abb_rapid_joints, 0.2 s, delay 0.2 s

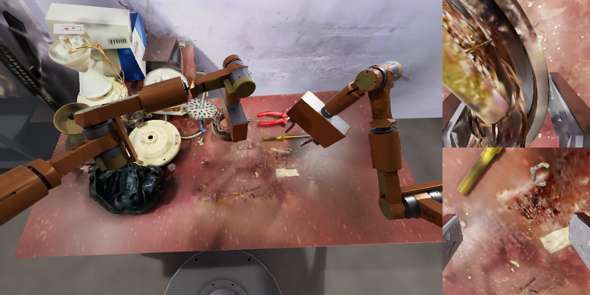R joints 142 -80 -87 -97 33 119 70, 580 -246 116, 8 24 -97, -65 -72 -24, 58. L joints 5 103 -29 -54 -58 92 3, 606 -38 95, -5 -5 -100, -97 -23 6, 31. Base. Head 0 62. Camera 213 2 722, 47 0 -88, 0 -100 0
T_ROB_R: MoveAbsJ [142.2,-80.0,-87.2,-97.2,32.6,119.5,69.6], vmax, fine, tool0;
T_ROB_R: g_MoveTo 57.7;
T_ROB_L: MoveAbsJ [4.8,102.7,-29.2,-54.4,-57.5,92.4,3.3], vmax, fine, tool0;
T_ROB_L: g_MoveTo 30.8;
Set_base [0.0,0.0,0.0];
Set_head [0.0,62.0];

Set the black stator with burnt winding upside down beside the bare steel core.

T_ROB_R: MoveAbsJ [133.2,-79.7,-75.3,-102.5,46.8,109.9,58.5], vmax, fine, tool0;
T_ROB_R: g_MoveTo 58.2;
T_ROB_L: MoveAbsJ [5.5,98.6,-40.7,-61.2,-63.6,93.6,-7.1], vmax, fine, tool0;
T_ROB_L: g_MoveTo 0.0;
Set_head [0.0,61.9];
